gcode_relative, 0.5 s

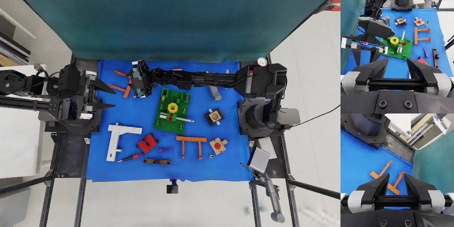R 134 193 187, 15 88 -46, 80 17 57, 32. L 6 211 310, 3 -83 -56, -100 -4 0, 41. Camera -147 15 801, 21 -2 -98, 2 -100 2

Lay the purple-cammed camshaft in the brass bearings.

T1 G91 G1 X12.7 Y-36.0 Z-100.2 A-31.1 B9.7 C4.4 S32.5
T2 G91 G1 X-0.1 Y0.0 Z-0.5 A0.1 B0.3 C0.1 S41.9
